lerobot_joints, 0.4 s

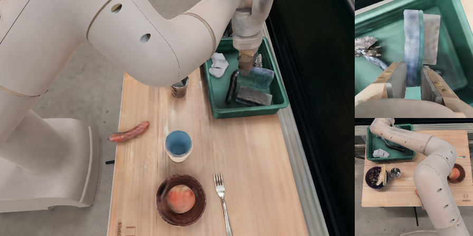R joints 28 55 32 52 -43 75 -100, 779 159 122, 26 -9 -96, -35 -93 -1, 19. Camera 502 -329 754, 4 45 -89, 100 -7 0
{"j1.pos": 27.6, "j2.pos": 55.4, "j3.pos": 31.8, "j4.pos": 51.9, "j5.pos": -43.2, "j6.pos": 75.0, "j7.pos": -100.0, "grip.pos": 12}

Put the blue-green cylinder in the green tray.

{"j1.pos": 29.8, "j2.pos": 60.9, "j3.pos": 29.6, "j4.pos": 45.9, "j5.pos": -43.2, "j6.pos": 74.0, "j7.pos": -103.3, "grip.pos": 0}
